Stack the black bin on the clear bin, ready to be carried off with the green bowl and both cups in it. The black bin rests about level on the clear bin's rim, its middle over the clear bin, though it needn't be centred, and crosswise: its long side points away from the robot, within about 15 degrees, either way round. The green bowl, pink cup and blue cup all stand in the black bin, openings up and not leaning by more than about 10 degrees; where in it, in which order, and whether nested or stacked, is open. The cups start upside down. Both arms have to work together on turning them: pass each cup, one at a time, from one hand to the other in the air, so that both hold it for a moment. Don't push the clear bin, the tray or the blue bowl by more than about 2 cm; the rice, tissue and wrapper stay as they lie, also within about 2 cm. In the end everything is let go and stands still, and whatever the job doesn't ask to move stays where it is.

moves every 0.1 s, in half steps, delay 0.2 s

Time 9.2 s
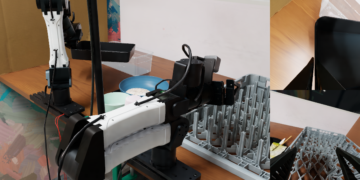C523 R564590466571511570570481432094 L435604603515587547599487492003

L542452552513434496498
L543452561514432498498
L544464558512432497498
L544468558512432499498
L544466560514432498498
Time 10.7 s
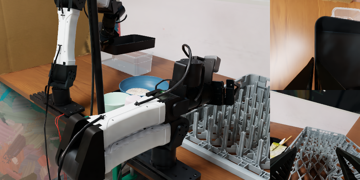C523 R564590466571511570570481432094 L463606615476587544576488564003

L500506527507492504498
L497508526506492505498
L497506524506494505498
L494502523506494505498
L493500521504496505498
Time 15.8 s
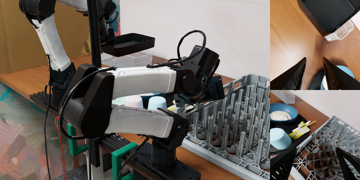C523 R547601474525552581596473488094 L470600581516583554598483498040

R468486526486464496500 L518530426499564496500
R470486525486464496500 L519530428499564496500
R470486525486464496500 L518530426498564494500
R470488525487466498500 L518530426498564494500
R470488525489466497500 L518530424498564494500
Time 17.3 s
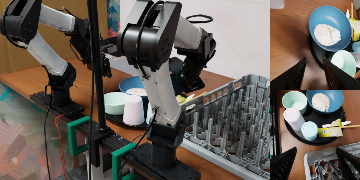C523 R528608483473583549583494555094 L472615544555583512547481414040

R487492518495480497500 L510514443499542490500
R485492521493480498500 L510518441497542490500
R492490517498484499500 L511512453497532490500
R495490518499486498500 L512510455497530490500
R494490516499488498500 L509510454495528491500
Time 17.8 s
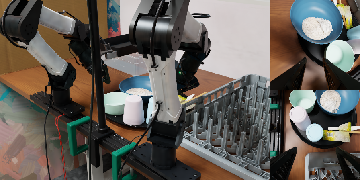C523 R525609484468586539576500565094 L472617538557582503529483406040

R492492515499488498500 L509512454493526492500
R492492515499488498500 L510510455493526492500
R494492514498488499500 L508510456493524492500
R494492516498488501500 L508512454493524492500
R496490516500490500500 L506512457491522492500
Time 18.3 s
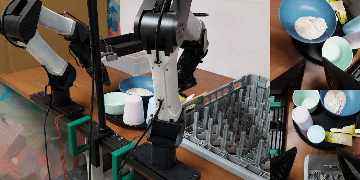C523 R524610485465587534573502569094 L473618535558581498519484403040

R496490514502492499500 L506508463491518492500
R498488513504494499500 L508506469492514494500
R499488513504496499500 L506506471492510494500
R499490511 L506504471492508494500
R499490511 L505504474492508494500
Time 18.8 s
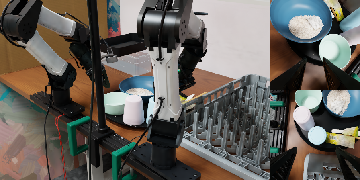C523 R524610486464588531570504571094 L473619533558581494511484402040

R498492509 L505502480494506493500
R500494506 L504500486496504495500
L502500493
L501500498
hold
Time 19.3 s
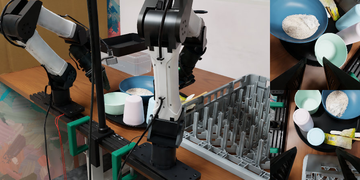C523 R524609487464588531569502572094 L473620530559580489508480402040

hold
hold
R485524513 L514520498
R471548523 L530540495
R471554515 L525538493497496503500
R470570498487506504500 L518548491490490509500
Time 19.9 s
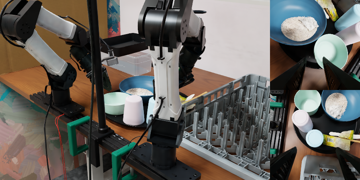C523 R522610492465587535567497574094 L477621530563577489502485401040

R474576503488508503500 L524552497494488508500
R480562495488508503500 L512540499493488510500
R491542482486510502500 L496526499491486513500
R499522482492510500500 L494512508496486509500
R500516485494508500500 L496506509500490506500
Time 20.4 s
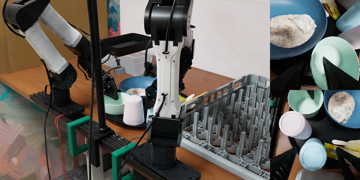C523 R517619495463587532566500575094 L481629527561578486503480402040

R499516484494506500500 L498506509499492504500
R499516484494506502500 L498504509501492504500
R501512487496504501460 L498504507501494504460
R502504493498502501460 L497504505501496504460
R502500499500502500468 L499502502501498502486
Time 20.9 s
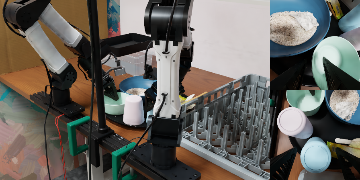C523 R517621493464588531568502573083 L481629528560579487506480402027

R502498499500502500477 L497504503501500502494
R502498499500500500477 L497504503503500503494
R502498499502500499478 L497504503503500503494
R505454509501504504490 L499462504
R509410518500506508490 L501422504
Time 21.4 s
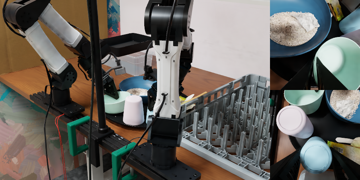C523 R517621493464588531569503573064 L481629528561578487508478403007

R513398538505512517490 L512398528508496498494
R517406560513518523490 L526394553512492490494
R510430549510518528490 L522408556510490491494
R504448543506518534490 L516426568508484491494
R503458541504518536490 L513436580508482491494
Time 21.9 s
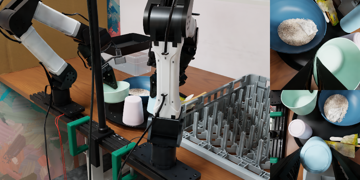C523 R519608496459585532574510567064 L481615530558581489513477403007

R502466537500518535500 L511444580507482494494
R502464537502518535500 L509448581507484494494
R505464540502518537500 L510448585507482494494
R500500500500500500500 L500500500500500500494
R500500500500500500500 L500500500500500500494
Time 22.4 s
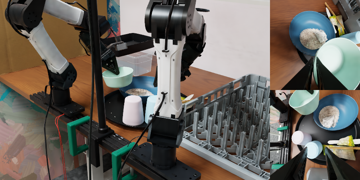C523 R520604501448577538578524557041 L482608545559581498528478407007

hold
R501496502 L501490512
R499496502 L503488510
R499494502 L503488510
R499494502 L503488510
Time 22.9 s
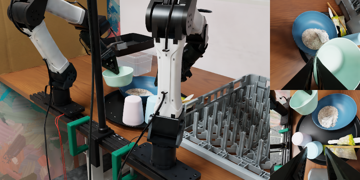C523 R520604501449577538579525556041 L481610544557582497527478406007

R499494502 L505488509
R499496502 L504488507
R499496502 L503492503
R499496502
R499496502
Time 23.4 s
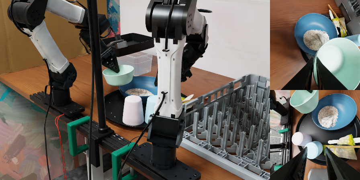C523 R520604501449577538579525556041 L482608545558581499528479407007

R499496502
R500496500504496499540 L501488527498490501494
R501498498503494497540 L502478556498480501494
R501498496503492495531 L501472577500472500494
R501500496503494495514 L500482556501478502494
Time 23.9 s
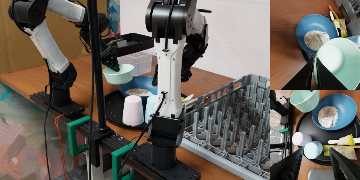C523 R520604501449577538579525557071 L482607548558581500531478407007

R500500494500494494506 L498484559499476502494
R502500491500492494500 L498482571499472504494
R503504489500492492500 L496476587501468504494
R507502494502494491500 L496484564501474504494
R506504492500494492500 L496484564502474506494
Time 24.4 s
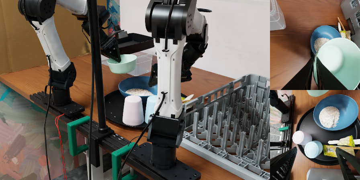C523 R520604500448577536576522561093 L483601563557581509547477415007

R505506490500492492500 L496482572500470506494
R505506490499492490500 L494478587500464506494
R506506492499494490500 L492486565500472506494
R507506490499494490500 L489486564500470506494
R507506490499494490500 L491484571500468506494
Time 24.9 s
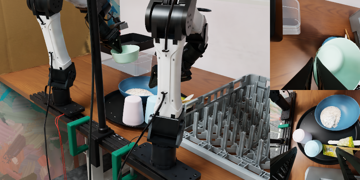C523 R520604499449579536574519565093 L483596577554582518560477424007

R507506488499492490500 L492478586500464506494
R505508488498494492500 L489488564500472506494
R505508488498494492500 L489488564498470507494
R505508488497494490500 L489486570498468507494
R504508486497492490500 L490480586500464506494
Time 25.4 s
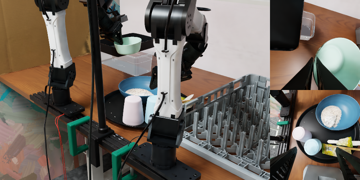C523 R520605498450580535572515568093 L484592590550583526572478434007

R505508488497494490500 L487490564500470506494
R505508488497494490500 L487492564498468507494
R504508486497494490500 L488490572498466507494
R504510484497492490500 L488486589500462506494
R504510486498494492500 L485494563500470506494
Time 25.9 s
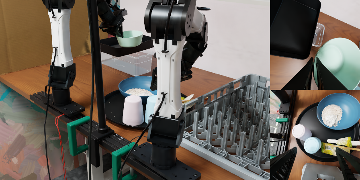C523 R521605497452581533570512571093 L484587604544583534582478448007

R504512484498492492500 L485498563500468506494
R503512482495492491500 L485498571498464507494
R503514480495492491500 L488496589500460508494
R503514482497492488500 L485508592498458509494
R503514480497490488500 L483516592498456509494
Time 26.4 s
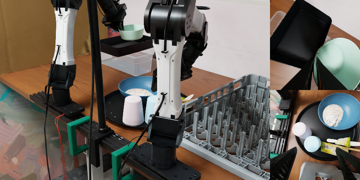C523 R521605496453582532567509574093 L485584617537584540590479462007

R503514480495490489500 L482520589500456508494
R500516479495490491500 L483536584500460508494
R501514481495490491500 L483548578500462508494
R501514481495490491500 L483558571498464509494
R501514483495492491500 L482548553498470509494
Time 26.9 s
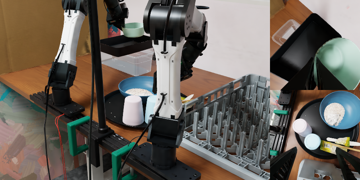C523 R522605494456584531563505577093 L486587635526585546596479482007

R499514484496494493500 L484544540500478506494
R499514484496494493500 L489538532502484506494
R499512484494494493500 L491536532504486505494
R500512485494494493500 L491538528504488507494
R500512485494496495500 L492534523504490507494
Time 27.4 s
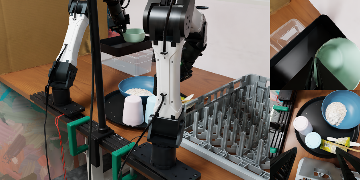C523 R522606493457585530561502580093 L486596643520586547598480494007

R501510487494496495500 L491530519502492508494
R499510488494496495500 L492530515500492506494
R501512487494498495500 L492530517500492506494
R501510487494498495500 L492526517502492506494
R501510487494498495500 L493522519504492505494
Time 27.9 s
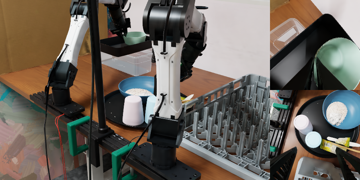C523 R522606492458586529559501581093 L486602646519586547598481497007

R500506492 L492518515504494507494
R499504496 L491516513502494508494
L491512511502494508494
L490510509504494505494
L490510507502494506494
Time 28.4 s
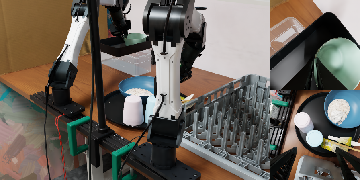C523 R522607491460587527558501582093 L486603648518586547598480497007

L489512505502494506494
L490512503500494506494
L494512500499496504494
L496512501
L499508498
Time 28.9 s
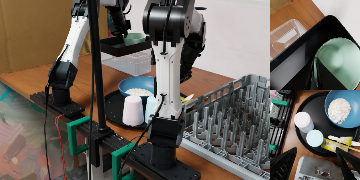C523 R522607491460587527558501582093 L485603649515586549598483500007

L501506498
L501506498
L501506498
L501506498
L501506496
L501504498
hold
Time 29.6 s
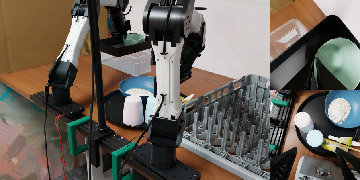C523 R522607491460587527558501582093 L485604649515586549599483500007

hold
R487526506 L501500498500502500530
R472552512 L501500498500502500530
R473552508 L499500498500500500519
R474558510493506504500
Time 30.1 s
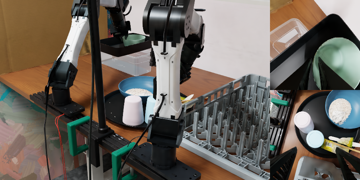C523 R520611492460587528556499583093 L485605649514586549599483500035

R473568516493508504500
R480556510490506503500
R491534498488508503500 L502496499
R502514501492506502500 L500496500
R503510503496506501500 L501496502
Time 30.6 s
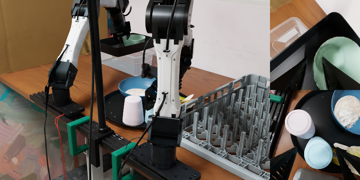C523 R515620494459587527556500583093 L485605649514586549599483500036

R503510503 L500494500
R503510503 L500494500
R502510501496502501460 L500494500
R502506501498502501460 L500494500
R502502501500500500469 L501494502
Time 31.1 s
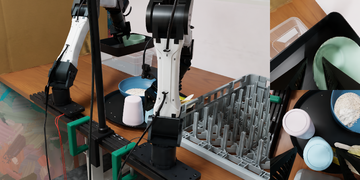C523 R515620494459587527558502582082 L485605649514586549599483500036

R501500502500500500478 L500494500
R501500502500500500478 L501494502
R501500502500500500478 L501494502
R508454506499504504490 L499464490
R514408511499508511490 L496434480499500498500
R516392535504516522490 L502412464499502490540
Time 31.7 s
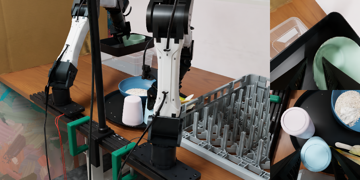C523 R515621493459588525558504581063 L485606648514587548599484500036

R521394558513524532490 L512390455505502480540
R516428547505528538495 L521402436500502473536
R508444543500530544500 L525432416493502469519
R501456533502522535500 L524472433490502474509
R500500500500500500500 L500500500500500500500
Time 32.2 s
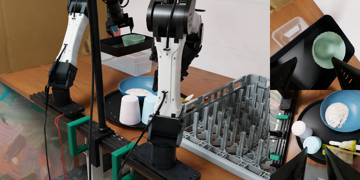C523 R519606499449581529567517572041 L484592638520587545597477501093

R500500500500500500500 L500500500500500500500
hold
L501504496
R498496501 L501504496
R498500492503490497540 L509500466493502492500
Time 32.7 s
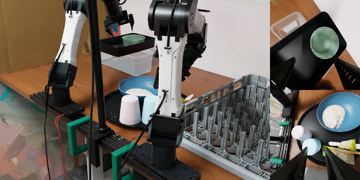C523 R519606500447579530570521569041 L484590635523587544596473502093

R500504485505482490540 L518496439488502481500
R498506480507478488531 L523484422488504474500
R501510475508474483514 L534466417490504465500
R502512470507472481507 L538462410487506464500
R502510470509470481500 L541470411486506465500
